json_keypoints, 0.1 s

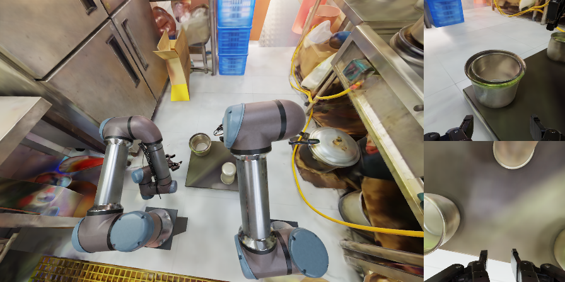R 582 -47 265, 11 -5 -99, -17 98 -7, 33. L 419 325 253, 63 -48 -61, -61 -79 -1, 74. Camera 61 -18 1204, 48 10 -87, 9 -99 -6
{"right": {"points": [568.6, -41.5, 384.5, 586.6, -73.5, 267.2, 577.6, -21.3, 263.6]}, "left": {"points": [343.7, 383.0, 326.8, 390.4, 288.3, 253.1, 447.8, 362.2, 253.8]}}

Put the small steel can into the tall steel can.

{"right": {"points": [586.9, -138.8, 348.6, 589.6, -176.7, 231.1, 587.9, -118.7, 226.7]}, "left": {"points": [343.7, 383.0, 327.1, 390.5, 288.5, 253.3, 447.6, 362.1, 254.0]}}
